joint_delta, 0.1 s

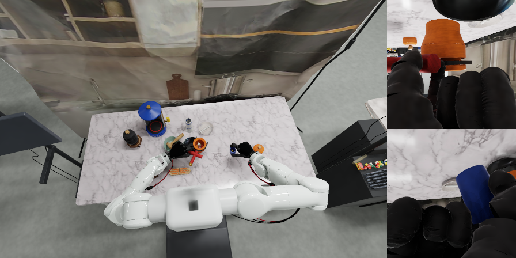R joints -135 -3 84 -109 -14 -6 -32, 359 -280 140, 5 76 -65, -100 5 -2, 34, tips -2 -135 202, -9 -170 190, -12 -132 120, 20 -127 119, 24 -145 107. L joints 83 -52 -50 -96 68 -23 22, 379 -10 143, -13 -78 -61, 80 -44 40, 20, tips -10 141 207, -4 164 191, -15 134 118, 3 130 109, 11 131 104. Camera -125 -11 1367, 48 -2 -88, -9 -100 -3

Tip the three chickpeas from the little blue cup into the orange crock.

R672423475478428459679466t499499500i500500500 L500500500500500500500480t500500500i500501500
